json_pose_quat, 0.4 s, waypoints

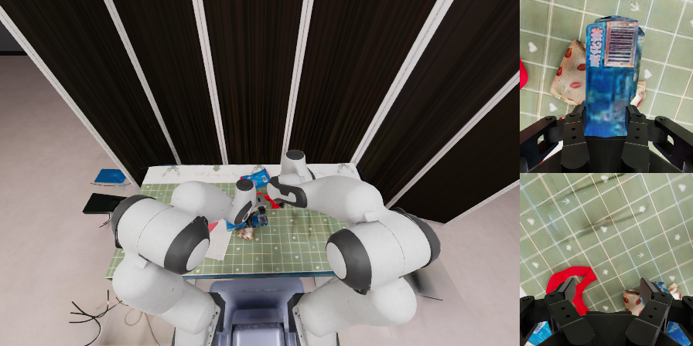R 448 -137 191, 0 0 -100, -90 43 0, 75. L 380 49 92, 1 -1 -100, -97 -25 -1, 39. Camera -94 2 1080, 63 -1 -78, 0 -100 2
{"right": {"position": [0.448, -0.137, 0.191], "rotation": [0.002, -0.534, 0.845, 0.001], "gripper": 0.075}, "left": {"position": [0.380, 0.049, 0.092], "rotation": [0.000, 0.791, -0.612, 0.007], "gripper": 0.039}}

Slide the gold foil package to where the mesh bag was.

{"left": {"position": [0.384, 0.046, 0.062], "rotation": [0.004, 0.792, -0.611, 0.000]}}
